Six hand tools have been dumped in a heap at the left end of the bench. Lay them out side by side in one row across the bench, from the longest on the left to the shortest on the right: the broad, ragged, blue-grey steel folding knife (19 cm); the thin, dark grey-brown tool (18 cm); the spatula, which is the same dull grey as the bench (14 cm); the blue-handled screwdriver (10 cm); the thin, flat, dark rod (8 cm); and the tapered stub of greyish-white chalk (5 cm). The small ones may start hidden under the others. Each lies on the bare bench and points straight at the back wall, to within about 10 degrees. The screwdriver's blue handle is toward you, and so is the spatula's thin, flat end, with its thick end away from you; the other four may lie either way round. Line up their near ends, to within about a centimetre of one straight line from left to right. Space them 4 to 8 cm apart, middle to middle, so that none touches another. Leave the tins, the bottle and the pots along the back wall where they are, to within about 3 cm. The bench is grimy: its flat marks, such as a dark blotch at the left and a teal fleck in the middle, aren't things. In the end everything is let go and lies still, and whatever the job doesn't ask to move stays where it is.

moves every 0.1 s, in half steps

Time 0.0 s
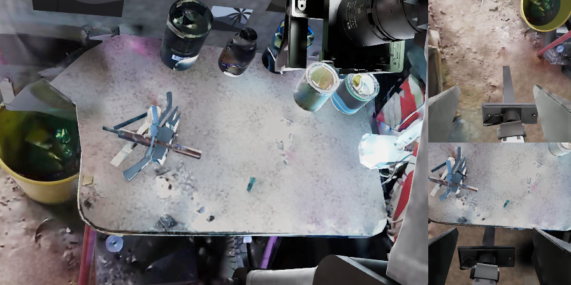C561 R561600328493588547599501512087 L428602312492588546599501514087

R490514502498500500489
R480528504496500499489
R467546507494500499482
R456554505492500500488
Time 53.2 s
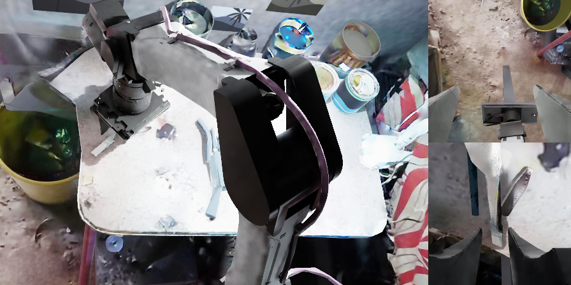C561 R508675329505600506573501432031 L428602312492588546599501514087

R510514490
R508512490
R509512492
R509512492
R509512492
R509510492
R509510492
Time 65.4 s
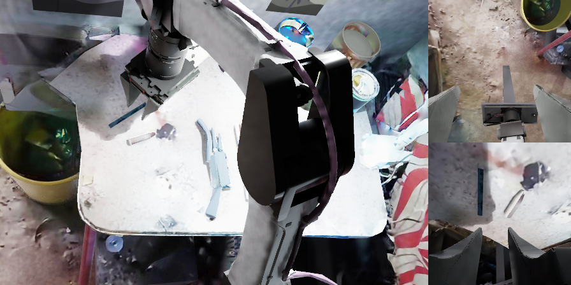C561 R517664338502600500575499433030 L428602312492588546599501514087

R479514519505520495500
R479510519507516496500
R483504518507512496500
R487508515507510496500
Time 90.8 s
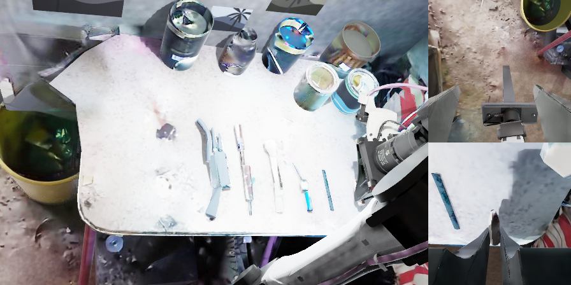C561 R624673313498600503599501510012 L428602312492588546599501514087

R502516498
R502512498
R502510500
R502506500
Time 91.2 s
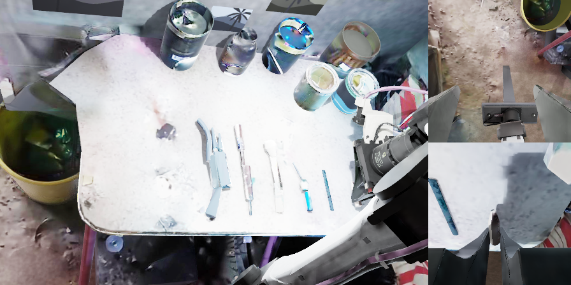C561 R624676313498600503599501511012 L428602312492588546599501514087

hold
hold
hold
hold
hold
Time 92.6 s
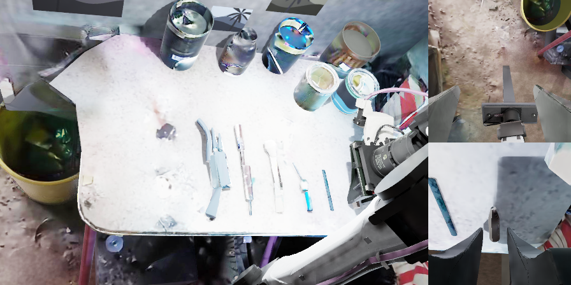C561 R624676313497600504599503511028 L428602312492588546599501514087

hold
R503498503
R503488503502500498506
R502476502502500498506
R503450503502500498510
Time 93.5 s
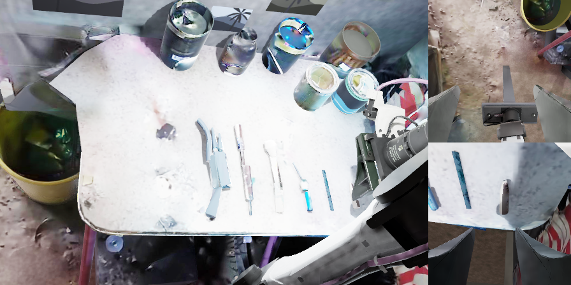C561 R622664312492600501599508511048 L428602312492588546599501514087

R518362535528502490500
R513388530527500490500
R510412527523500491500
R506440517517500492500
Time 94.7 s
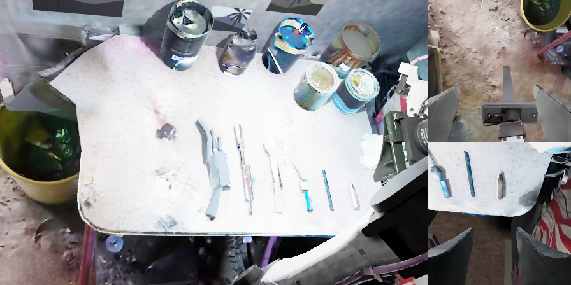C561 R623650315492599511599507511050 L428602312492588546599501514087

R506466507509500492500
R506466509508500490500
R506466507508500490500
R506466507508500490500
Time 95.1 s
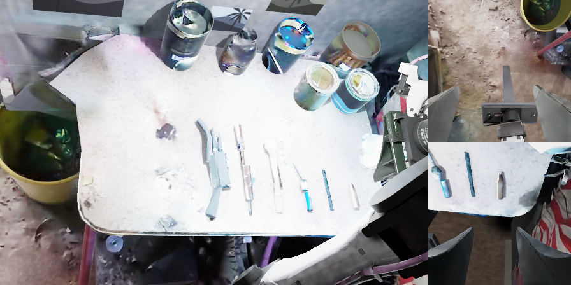C561 R623650315492599511599507511050 L428602312492588546599501514087

R506466507508500490500
R506466507509500492500
R505466505509500492500
R506466507508500490500
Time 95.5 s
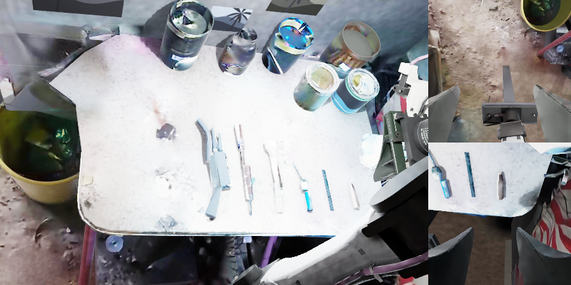C561 R623650315492599511599507511050 L428602312492588546599501514087

R506466507508500490500
R506466507508500490500
R506466507508500490500
R505466505508500490500
R505466505506500490500
R505466505507500492500
R506466507508500490500
R506466507508500490500
done
